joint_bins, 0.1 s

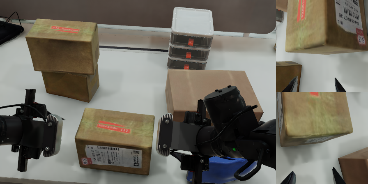R joints 38 72 43 -15 -6 -55, 266 -73 112, 48 52 -71, 86 -9 51, 45. L joints -1 63 32 -14 36 93, 285 198 110, 54 -60 -59, -71 5 -70, 45. Camera -117 10 623, 73 1 -69, 5 -100 3

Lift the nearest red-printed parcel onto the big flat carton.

128 129 129 128 127 127 131 128 128 128 128 128 128 132
